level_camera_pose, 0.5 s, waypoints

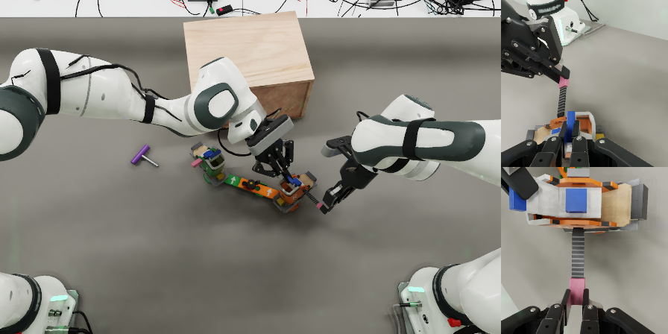R 220 915 282, -40 83 -40, 69 56 46, 17. L 115 889 356, 54 62 -56, -76 8 -65, 9. Camera 1028, 2 92 40, 100 -2 0
R555729320460583460569556546017 L529722339554562444424508435009

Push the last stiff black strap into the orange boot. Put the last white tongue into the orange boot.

R555729320460583460569556546000 L530722339554563444424508436000
